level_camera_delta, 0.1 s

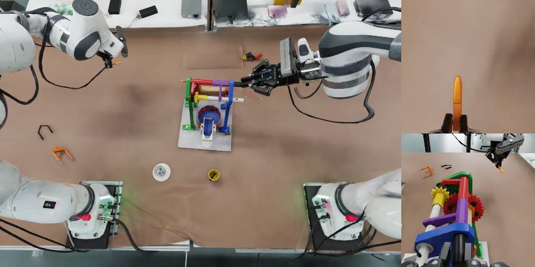R 142 608 402, -87 48 9, 8 -3 100, 16. L -448 755 615, -26 95 19, 28 26 -93, 8. Camera 930, -3 94 33, 100 3 0

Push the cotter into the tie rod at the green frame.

R500500500500500500484 L545463478504527509492
